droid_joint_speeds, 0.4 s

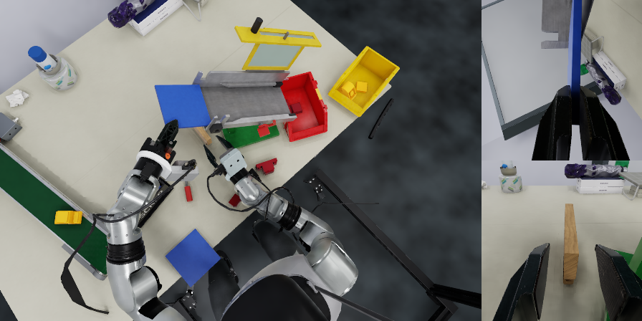R joints -14 -17 15 -13 21 15 -23, 377 -123 85, 100 3 -2, 3 -100 0, 37. L joints -80 28 -33 25 45 -33 -32, 407 -62 244, 54 -78 -30, 16 44 -88, 6. Camera 136 -33 823, 21 -16 -96, -60 -80 0

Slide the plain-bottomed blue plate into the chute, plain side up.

[0.00, 0.00, 0.00, 0.00, 0.00, 0.00, 0.00, 0.54, 0.05, -0.07, -0.03, -0.09, 0.06, 0.11, -0.01, 1.00]
